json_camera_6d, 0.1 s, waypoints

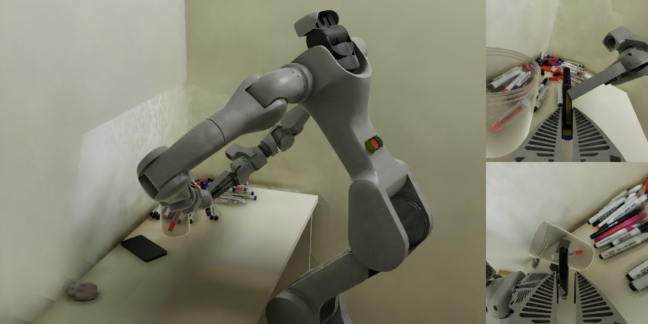R -117 113 1966, -75 60 -26, 14 53 84, 30. L -127 142 1931, 18 15 97, 94 -32 -12, 16. Base. Camera 894, 0 -94 -34
{"right": {"position": [-0.117, 0.113, 1.966], "rotation": [-0.642, -0.598, 0.480, 0.137, 0.526, 0.839], "gripper": 0.030}, "left": {"position": [-0.127, 0.142, 1.931], "rotation": [-0.293, -0.935, 0.202, 0.940, -0.320, -0.119], "gripper": 0.016}, "base": [0.000, 0.000, 0.000]}

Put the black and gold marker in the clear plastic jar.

{"right": {"position": [-0.119, 0.108, 1.958], "rotation": [-0.825, -0.421, 0.377, 0.173, 0.446, 0.878], "gripper": 0.032}, "left": {"position": [-0.129, 0.147, 1.924], "rotation": [-0.307, -0.943, 0.128, 0.929, -0.326, -0.174], "gripper": 0.000}, "base": [0.000, 0.000, 0.000]}
